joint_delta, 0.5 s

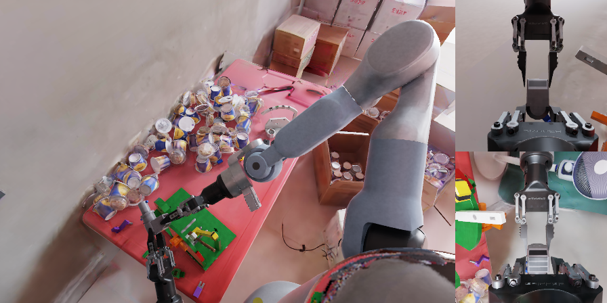R joints -89 -39 34 130 -17 -3 23, 429 -66 252, 50 76 -41, -10 52 85, 41. L joints 11 -46 72 -107 17 16 -64, 448 -30 231, 69 -57 44, 10 -53 -84, 38. Camera 149 61 906, 34 -50 -80, -82 -57 0

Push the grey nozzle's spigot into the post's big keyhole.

R475490524492509488498501 L500500500500500500501462
